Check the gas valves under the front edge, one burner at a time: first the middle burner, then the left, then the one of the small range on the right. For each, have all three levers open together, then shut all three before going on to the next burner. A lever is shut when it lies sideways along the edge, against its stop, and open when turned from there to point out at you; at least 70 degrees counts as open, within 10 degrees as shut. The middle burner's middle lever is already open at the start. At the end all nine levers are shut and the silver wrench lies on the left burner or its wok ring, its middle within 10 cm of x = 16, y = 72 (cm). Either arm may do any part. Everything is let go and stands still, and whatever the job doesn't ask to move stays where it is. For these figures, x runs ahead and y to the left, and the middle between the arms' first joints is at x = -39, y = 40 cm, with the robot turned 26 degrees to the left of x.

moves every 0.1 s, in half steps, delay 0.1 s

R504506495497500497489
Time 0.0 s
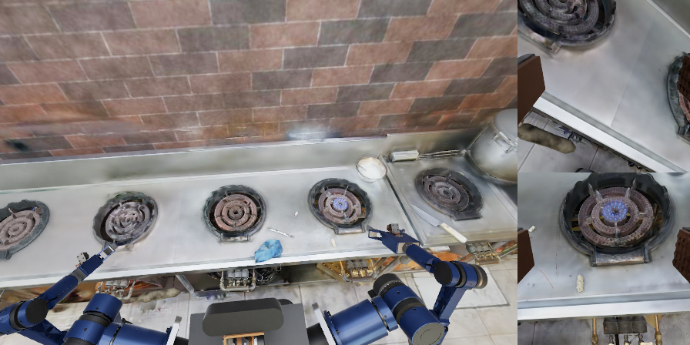C550 R614727371490565575599509505075 L354727347494567574578457545076

R504510493494498495489
R503518490488498492481
R509530484482498490489
R512546476473498488483
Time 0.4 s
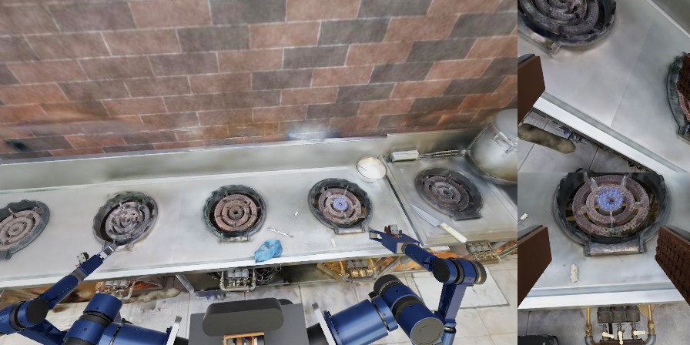C550 R614729369493569572600506504060 L354727347494567574578457545076

R512556473468498486489
R511566472466496484483
R511568475466496487490
R509574477467494490483
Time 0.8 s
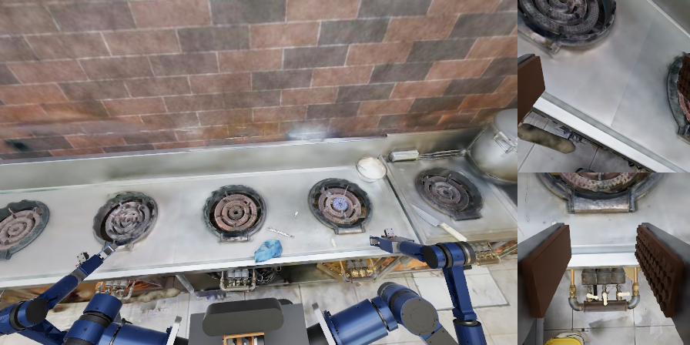C550 R617741364499583555600498505039 L354727347494567574578457545076

R509580477465494491489
R512592473464498496483
R509600474466496497489
R512614468464496499483
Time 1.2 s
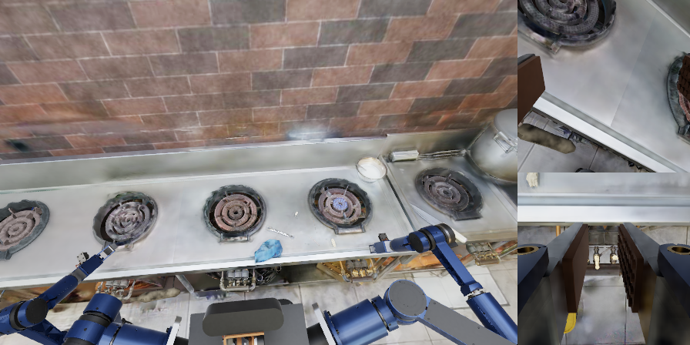C550 R620761359503595530599494508014 L354727347494567574578457545076

R510622467466498500489
R515614470473500501500
R502604476478498505500
R508586475483502504500
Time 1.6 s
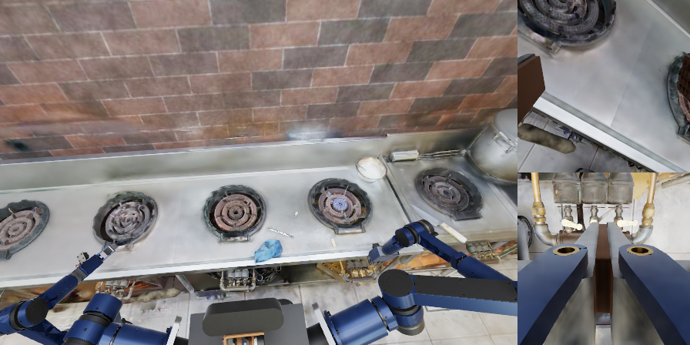C550 R622785353502600509600497509000 L354727347494567574578457545076

R502570486489502504500
R503550487490502502500
R501534493
R500516500
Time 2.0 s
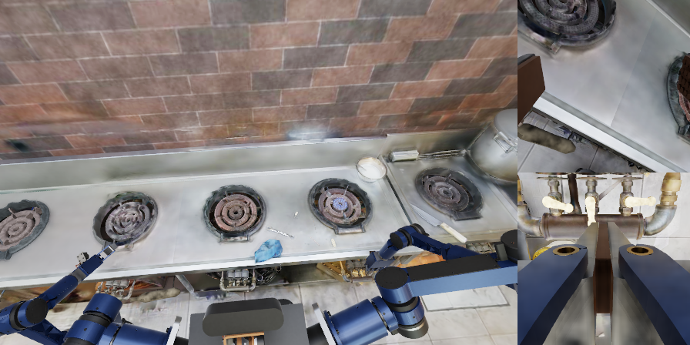C550 R623798349500600500600500508000 L354727347494567574578457545076

hold
R498498506
R498498506
R500498506
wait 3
R519518524 L508500496497502503493
R536534547499498502500 L516500493495504506493
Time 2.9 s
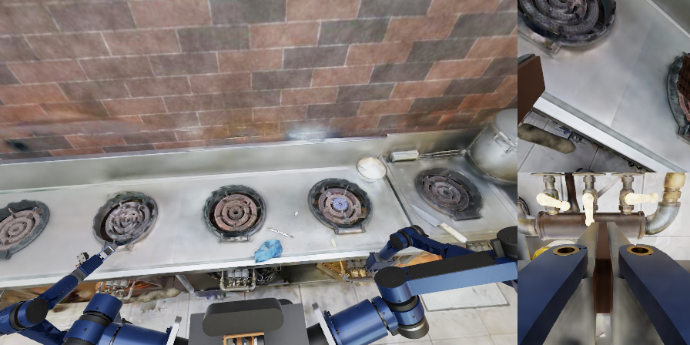C550 R624800350500600500600500507000 L355727347494567574579458545075

R544540550 L527504486489508509489
R541540551 L537506484484512513493
R525536529 L547512488481516516490
R503532505 L557520488477520517493
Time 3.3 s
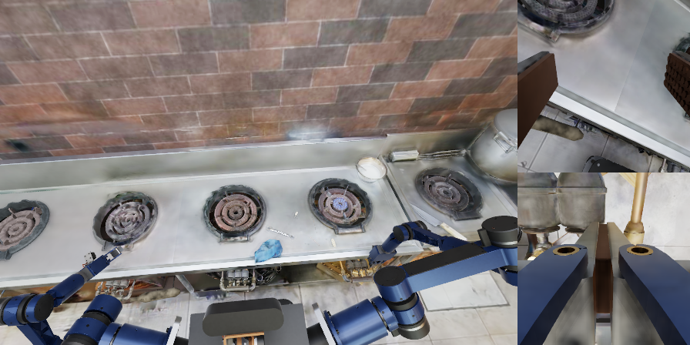C550 R633808361500600500600500508000 L362728344495573568584466542063

R502516486 L556530490476518513490
R504502474 L555532494477520512494
R509498465 L555536491478518510490
R504500456 L559534495479518509493
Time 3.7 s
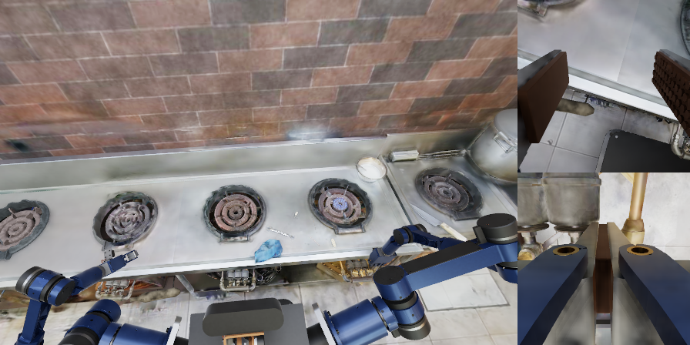C550 R634811358499600500600501508000 L375733343497582557592480535051

R501500462 L559538495479518506490
R496500471 L559542495479518506494
R499488486 L561544497479516503490
R501476498 L562544495479516503493
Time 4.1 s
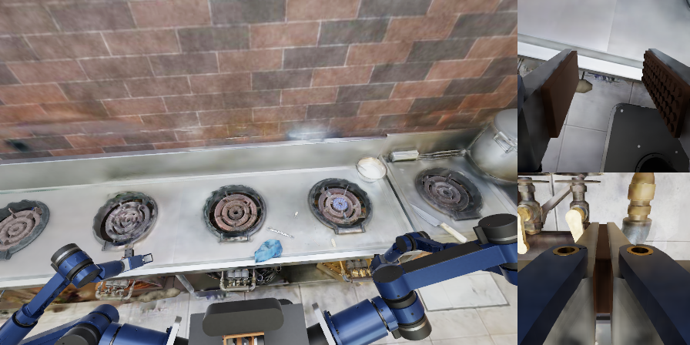C550 R633811351499600500600501508000 L388741343501590544596487526039

R467482511 L562546495479516503490
R430494517 L565548498480516502494
R417494521 L569550496482514503490
R419492521 L572550496482514503493
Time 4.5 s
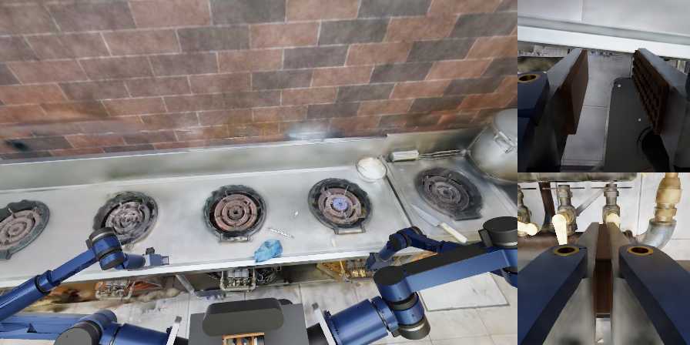C550 R625808352500600499600500507000 L403751342504595530598490517027

R449500535 L576554497482514503490
R478508547 L578556498483512501494
R491520526 L583558495483512501490
R495528503 L583562495485510503494
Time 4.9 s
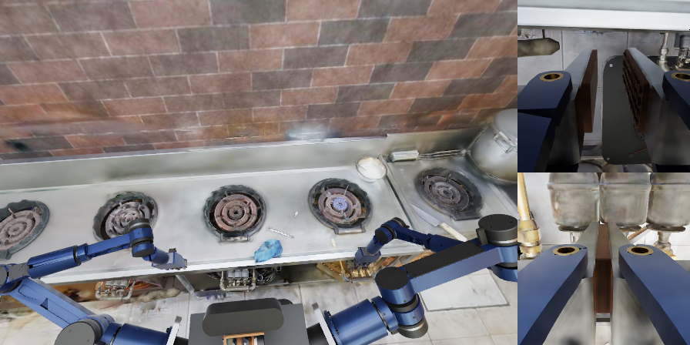C550 R615809359499600499600501508000 L419762342505598517599493510015

R499516486 L590566493486510504493
R504502474 L592568494487508502500
R506498465 L597570491487508502492
R504500459 L596570489489506504500
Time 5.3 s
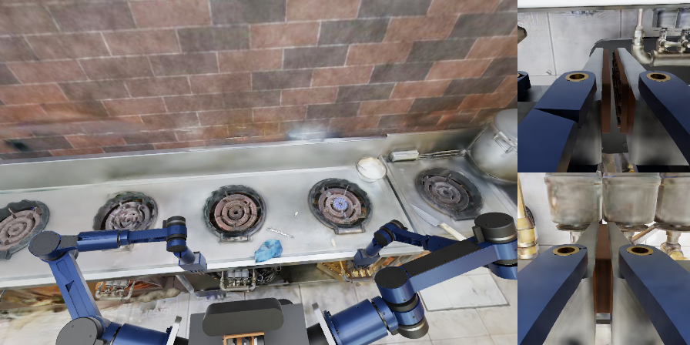C550 R615811357499600500600501508000 L436774342505600508600495505003

R503500466 L590566490492504504500
R501500472 L585564486493504502500
R490500484 L574556487495502503500
R481500492 L566548490
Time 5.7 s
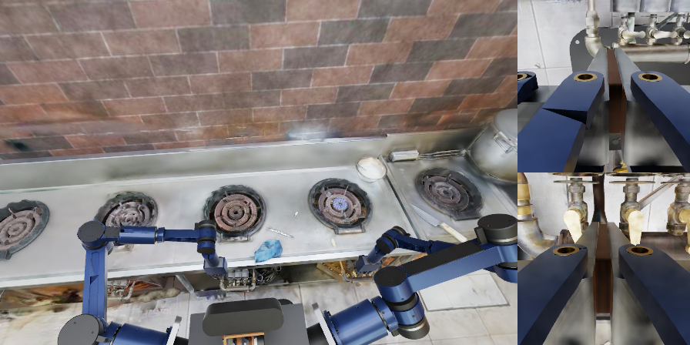C550 R615811350500600500600500508000 L457790340502600501600498503000

R492488501 L557542491
R503476503 L550538490497502500500
R496472499 L542530491
R483472496 L535524493
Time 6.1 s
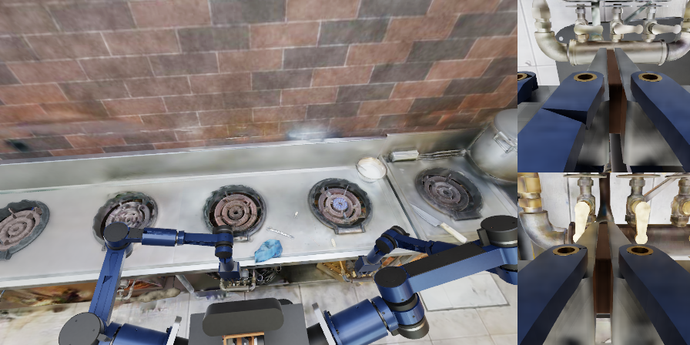C550 R614809349500600499600500508000 L469799339501600500600499502000

R474482496 L525518495499500502500
R470490498 L520514496
R482496500 L510506498
R494500500
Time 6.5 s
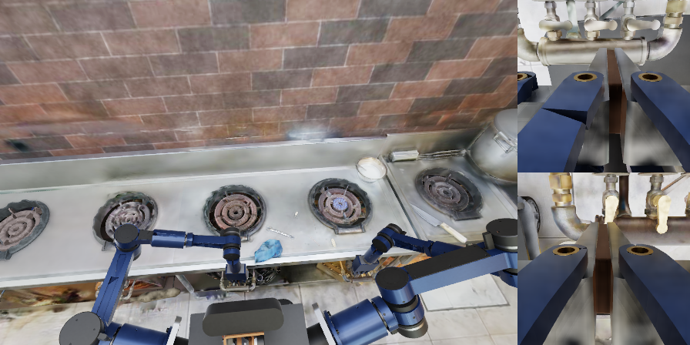C550 R609805348500600499600500508000 L474802338501600499600499502000

hold
hold
R483512499
R467524496
R477530496
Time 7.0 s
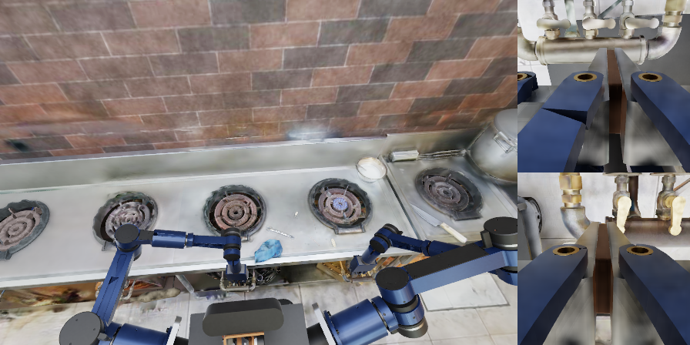C550 R606807348500600500600500507000 L474803338501600499600499502000

R494534498
R523520501500502497500
R543504502
R544498506
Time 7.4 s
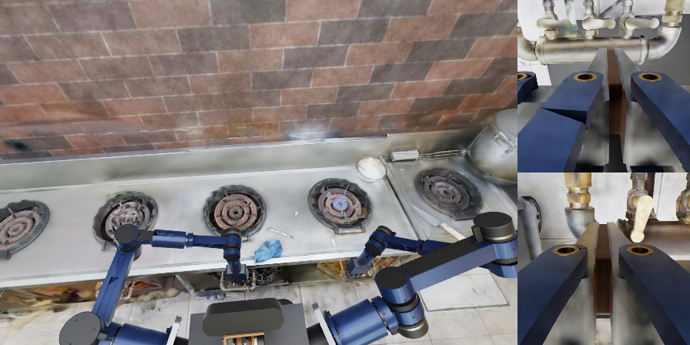C550 R606811348500600499600500508000 L474803338501600499600499502000

R540500508
R532500509
R525500511
R513500503
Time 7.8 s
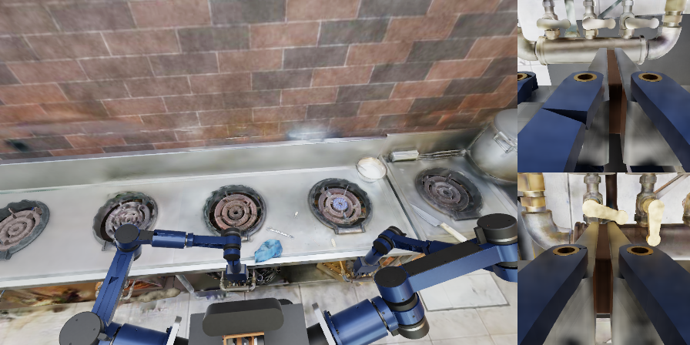C550 R613811348500600499600500508000 L474803338501600499600499502000

R506500500
R514500496
R526500494
R535500499
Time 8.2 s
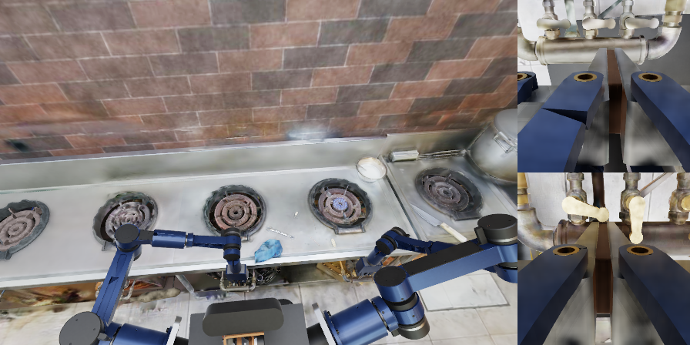C550 R616811348500600499600500508000 L474803338501600499600499502000

R538500508
R528500516
R517500520500500500500
R509500508
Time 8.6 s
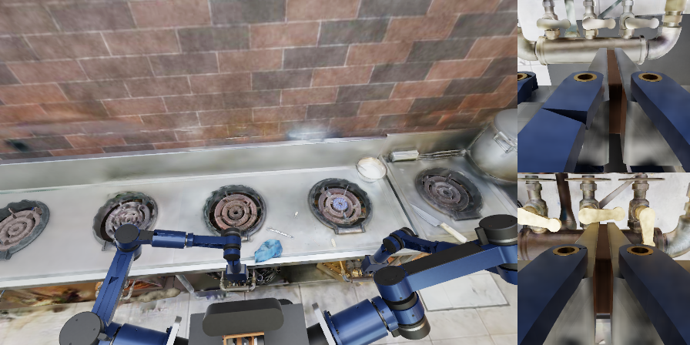C550 R623811350500600499600500508000 L474803338501600499600499502000

R510500498
R515500489
R521500481
R532500490
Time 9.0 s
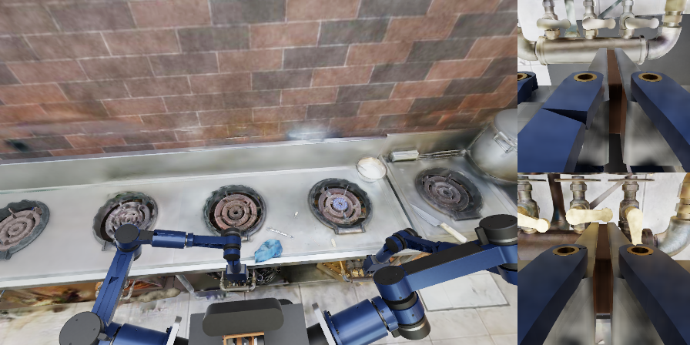C550 R625811350500600500600500508000 L474803338501600499600499502000

R539500507
R530502515
R520502520
R508500509
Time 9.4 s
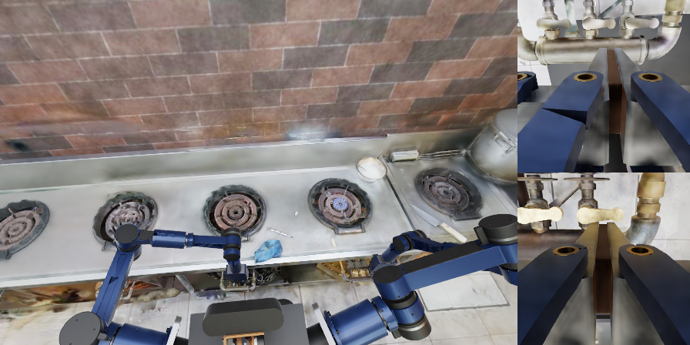C550 R632812351500600499600500508000 L474803338501600499600499502000

R508498499
R504486495
R497474495
R494470492
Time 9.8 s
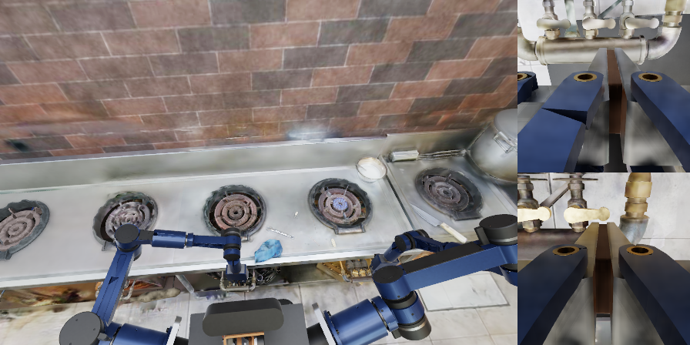C550 R633810351501600499600499508000 L474803338501600499600499502000

R495470490
R498482493
R500496500
hold
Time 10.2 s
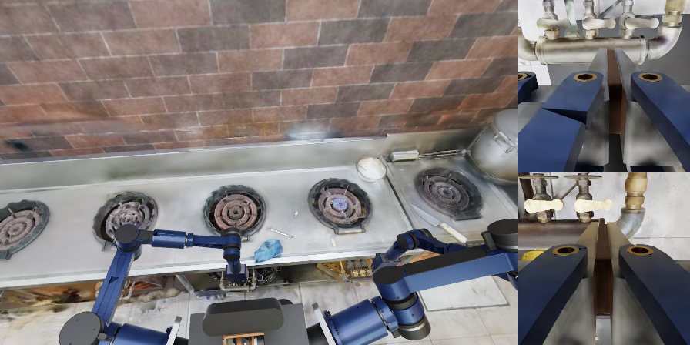C550 R633805350501600499600499507000 L474803338501600499600499502000

hold
R489490504500506503514 L517516523
R478482510500514503509 L536530544
R463476519499522504515 L542534549
R446470523498526506508 L542534546
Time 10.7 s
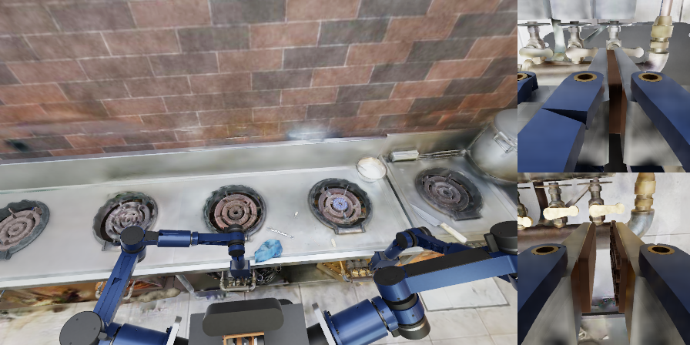C550 R629802352499600499600501499009 L479806344501600499600499502000

R436466532498532506514 L523532522
R428466541496538507510 L505530507
R428470541495540506515 L499516489
R427476540496538505510 L498504475
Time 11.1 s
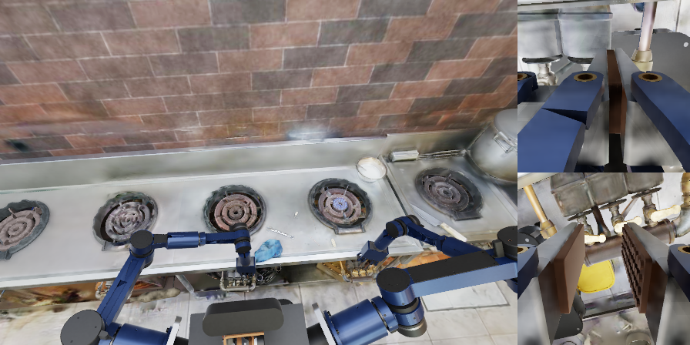C550 R615796357494600496596505472024 L483813348501600499600499502000

R427482540495536503515 L499500465
R428484538496536502510 L498500459
R427488540496536502515 L494500466
R427490540494536500510 L491500474502500501500
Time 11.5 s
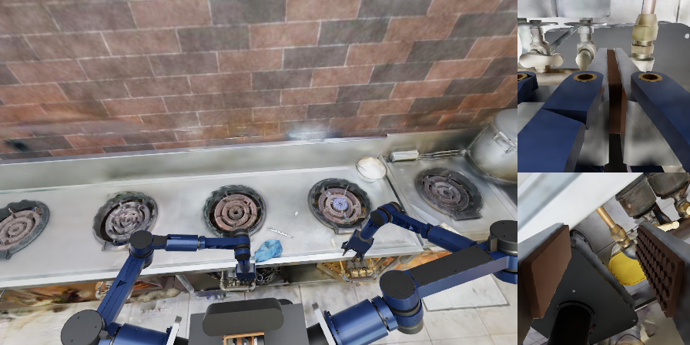C550 R600792366491599494582504443041 L483813341501600499600499502000

R427492540496536499515 L498488487
R422494539496536499510 L504476498
R425496539495538496515 L473480522
R424496537497538495510 L444486541
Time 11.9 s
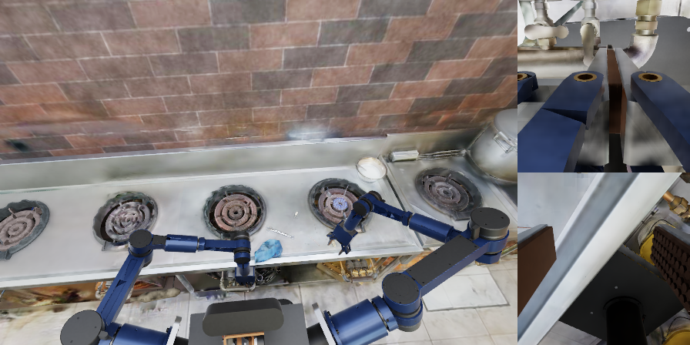C550 R585790374491599493561501421057 L482810339501600500600499502000

R421494538498538496515 L459496549
R419496536498538496510 L480506551
R422494536500540494508 L495518525
R419494533500540494500 L502528501
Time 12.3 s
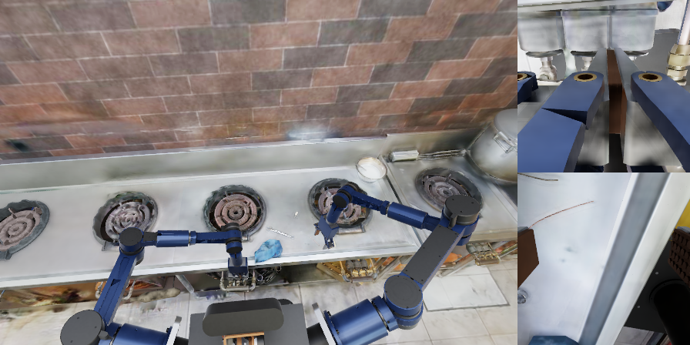C550 R568789382493600494533497406072 L474810349500600500600500502000

R417492532500542494500 L500518484
R417490532501542493500 L501504472
R415490532502542494500 L500500463
R416490534505544494500 L498500459
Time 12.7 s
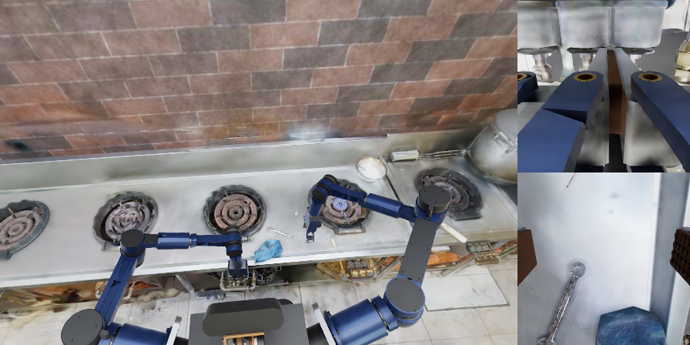C550 R552787390497600496498496400073 L474813346500600501600500503000

R435492524505534494500 L494500466
R449494514503524497500 L489500475
R468504510501512498500 L496488489
R482514506 L503476500
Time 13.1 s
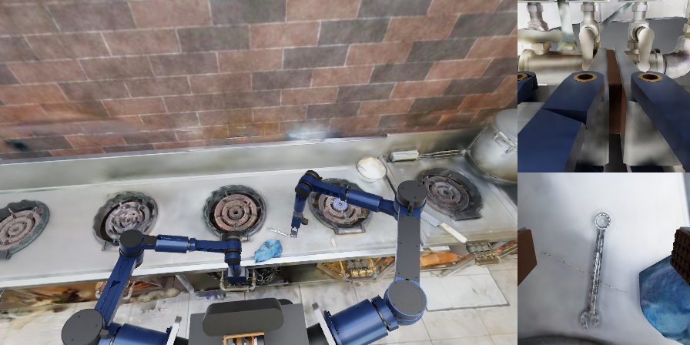C550 R540786395500600500474500403073 L474813338501600500600499502000

R486516501 L473478522
R490512502 L441486542
R492508504 L456498549
R493506502 L480508548
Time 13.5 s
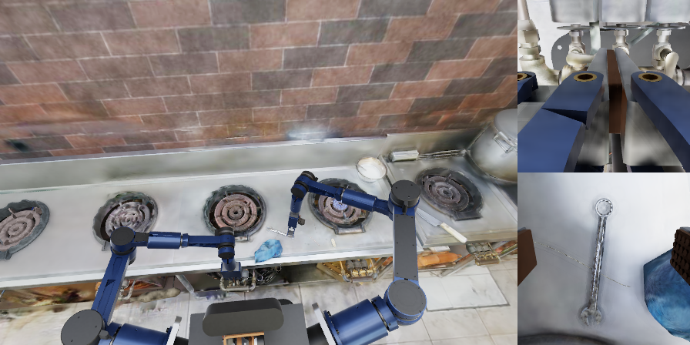C550 R537788396500600500474500403073 L468809343500600500600500502000

R497504500 L494518526
L500528503
L501518483
L499504470
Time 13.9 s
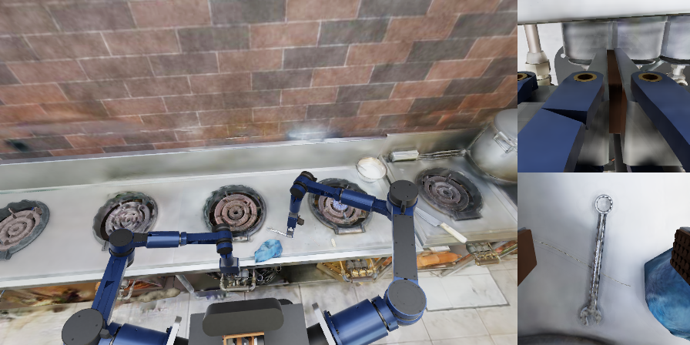C550 R536788396500600500474500403073 L465813348500600500600500503000

L499500465
L499500457
L494498464
L489500475
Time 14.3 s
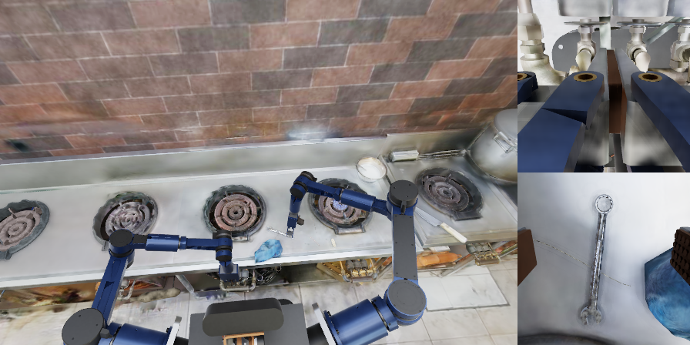C550 R536789396500600500474500403073 L465813341501600500600499503000

L496488489
L504476498
L487472500
L469472497
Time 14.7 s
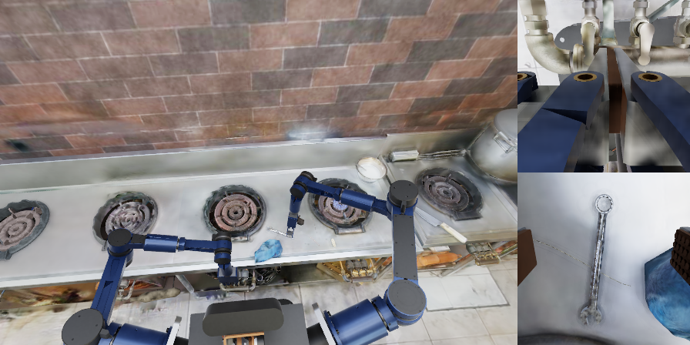C550 R536789396500600500474500403073 L464810338501600500600499502000

L467482498
L470490501
L484494500
hold
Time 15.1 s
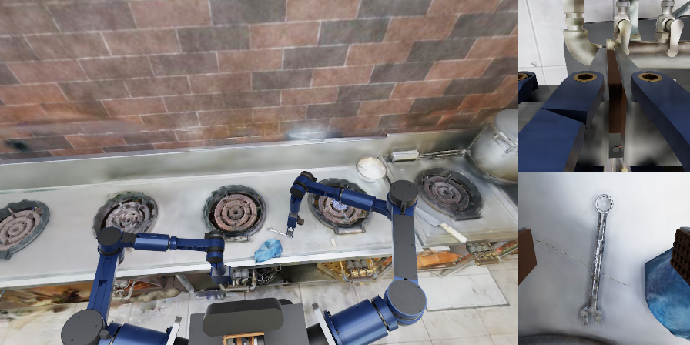C550 R536789396500600500474500403073 L458807338501600500600499503000

hold
hold
R490508505500500500460 L488514498
R479516509499500502460 L478528495500502500500
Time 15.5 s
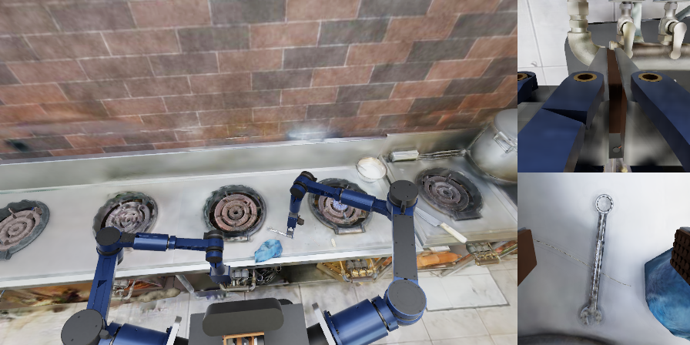C550 R536789397500600500474500404069 L457807338500600500600500503000

R464526514499500502462 L488532495
R456534518500498500481 L503534497
R452536517 L517520499
R452536517 L528502501
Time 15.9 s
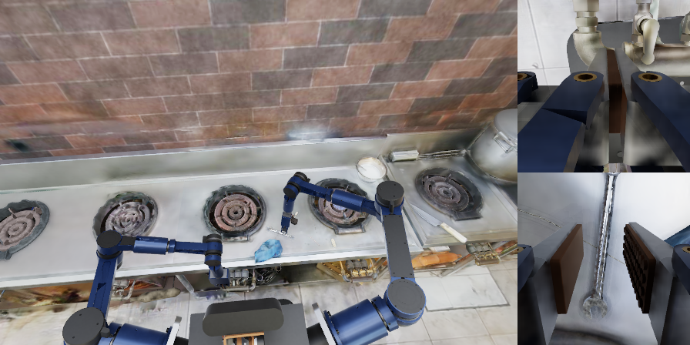C550 R528795401500600500474500403024 L456813337500600500600500502000

R458530512 L535498506
R467524508 L536500507
R479516506 L529500512
R486510504 L523500517
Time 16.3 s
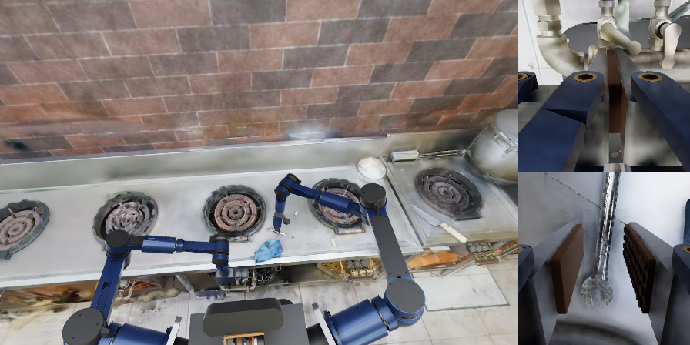C550 R520800403500600500474500403024 L462813338500600500600500502000

R493506502 L513500509
L506500500
L513500490
L523500483
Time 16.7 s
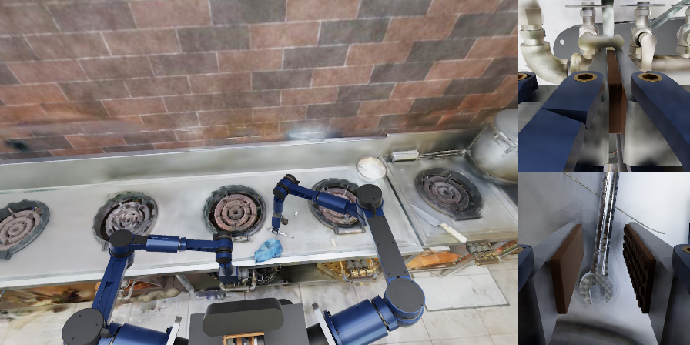C550 R519802404500600500474500403024 L465813339500600499600500502000

L532500490
L537500503
L531500510
L523500517
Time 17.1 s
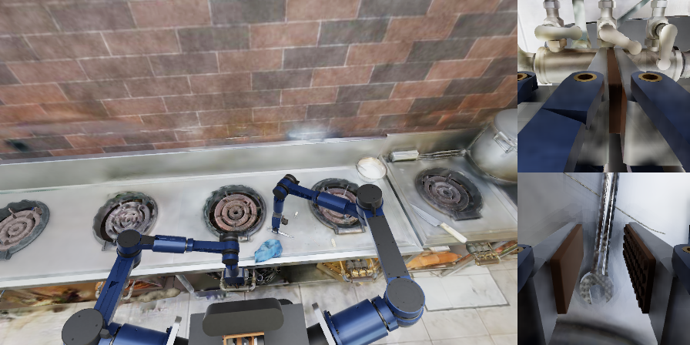C550 R519802404500600500474500403024 L471813338500600500600500502000

L512498508
L506498500
L512500489
L518500481
